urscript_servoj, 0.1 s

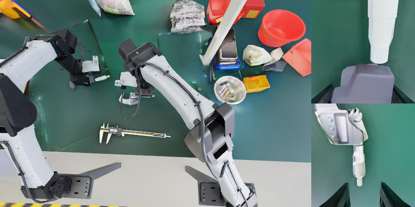R joints 40 143 136 -77 0 -48, 388 15 77, 8 7 -99, 100 -4 8, 33. L joints 1 137 112 -64 1 71, 463 315 13, 1 -2 -100, -94 -35 0, 56. Camera 147 -50 624, 31 3 -95, 4 -100 -2
servoj([0.7005, 2.4937, 2.3757, -1.3473, 0.0044, -0.8347]) # right
rq_move(169) # right
servoj([0.0210, 2.3991, 1.9552, -1.1214, 0.0205, 1.2317]) # left
rq_move(109) # left

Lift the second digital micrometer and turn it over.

rq_move(166) # right
servoj([0.0209, 2.3836, 1.9407, -1.1193, 0.0209, 1.2296]) # left
rq_move(216) # left
